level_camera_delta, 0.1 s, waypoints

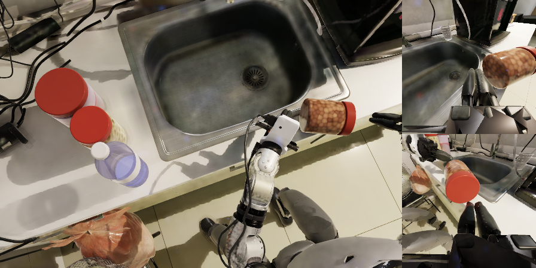R 447 776 236, -87 34 37, 40 2 92, 0. L 214 757 241, 45 27 85, 89 -1 -46, 0. Camera 841, 0 97 24, 100 0 0

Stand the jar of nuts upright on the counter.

R501500500500501499500 L499499501501500500500
